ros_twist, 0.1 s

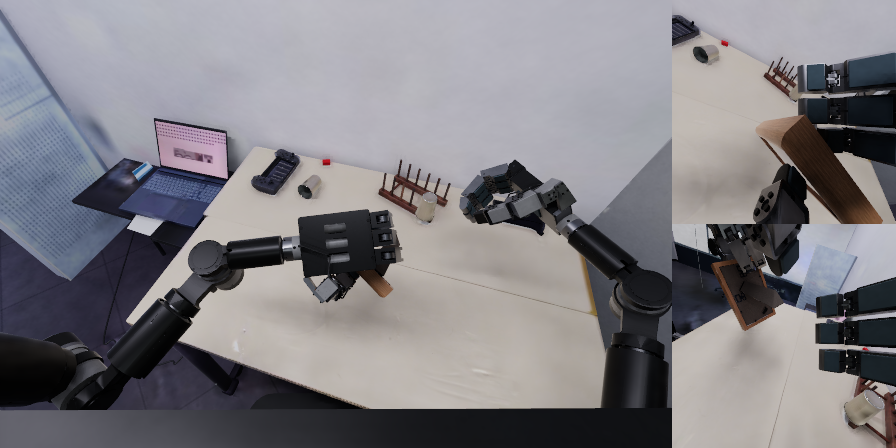R 506 -299 310, -28 80 -53, -84 7 55, 51, tips -112 -62 133, -114 -119 136, -90 -137 134, -67 -158 127. L 407 -59 260, 49 -7 -87, 59 -71 38, 14, tips -111 69 129, -105 107 119, -67 107 117, -43 123 111. Base. Camera 40 1 812, 65 -1 -76, 0 -100 1

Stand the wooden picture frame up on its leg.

right_twist: {linear: {x: 0.016, y: -0.031, z: -0.045}, angular: {x: 0.35, y: -0.12, z: -0.18}}
right_gripper: {position: 0.050}
right_thumb: {thumb_x: 0.000, thumb_y: 0.000, thumb_z: 0.000}
right_index: {index_x: 0.000, index_y: 0.000, index_z: 0.000}
right_middle: {middle_x: 0.000, middle_y: 0.000, middle_z: 0.000}
right_ring: {ring_x: 0.000, ring_y: 0.000, ring_z: 0.000}
left_twist: {linear: {x: 0.025, y: -0.011, z: -0.034}, angular: {x: 0.23, y: 0.27, z: 0.18}}
left_gripper: {position: 0.012}
left_thumb: {thumb_x: 0.000, thumb_y: 0.000, thumb_z: 0.000}
left_index: {index_x: 0.000, index_y: 0.000, index_z: 0.000}
left_middle: {middle_x: 0.000, middle_y: 0.000, middle_z: 0.000}
left_ring: {ring_x: 0.000, ring_y: 0.000, ring_z: 0.000}
cmd_vel: {linear: {x: 0.000, y: 0.000}, angular: {z: 0.00}}
